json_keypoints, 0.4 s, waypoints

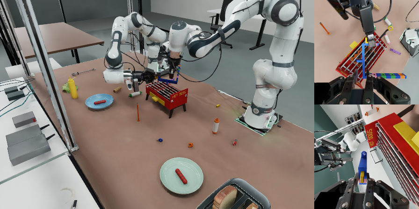R 363 -17 246, -83 56 -1, -22 -34 -92, 22. L 340 85 279, -21 -32 -92, -71 -59 37, 22. Camera 1126 908 806, -53 -65 -55, -78 63 0
{"right": {"points": [462.0, -84.5, 247.2, 367.5, -9.9, 265.7, 358.1, -24.1, 226.9]}, "left": {"points": [364.8, 124.0, 390.1, 325.1, 72.6, 287.0, 355.2, 97.7, 271.6]}}

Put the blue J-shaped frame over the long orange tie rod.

{"right": {"points": [478.3, -85.9, 289.0, 381.7, -17.3, 267.3, 377.3, -31.1, 252.9]}, "left": {"points": [476.7, 135.4, 386.4, 410.3, 65.1, 312.4, 430.8, 88.0, 284.1]}}
